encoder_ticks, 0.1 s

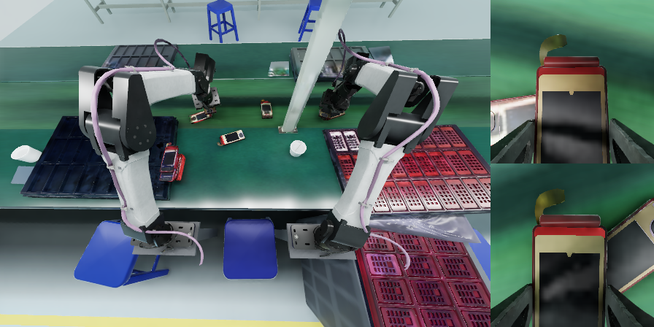R joints -14 141 117 -45 -2 6, 546 -387 47, 36 -6 -93, -32 -94 -7, 54. L joints -14 129 99 -28 -17 -25, 546 169 80, 56 15 -82, 27 -96 0, 54. Camera 22 -20 558, 41 3 -91, 2 -100 -2
1892,3647,3375,1538,2029,2119,54,1884,3518,3175,1726,1859,1762,54

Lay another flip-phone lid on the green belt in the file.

1924,3624,3382,1532,1980,2106,38,1846,3572,3244,1698,1869,1768,38
